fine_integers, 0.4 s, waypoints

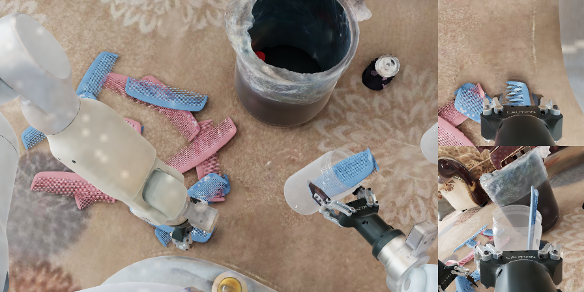R 426 -81 153, 48 79 -37, 62 -61 -50, 86. L 244 118 10, 1 -21 -98, -100 -2 0, 66. Camera 107 6 1215, 26 12 -96, 41 -91 0
42622,-8127,15349,-20361,-4771,-9952,8594,24404,11778,1003,21349,-20882,2323,6576

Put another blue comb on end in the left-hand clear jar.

42615,-8138,15339,-20352,-4757,-9963,4475,24403,11773,1112,21347,-20873,2311,2470
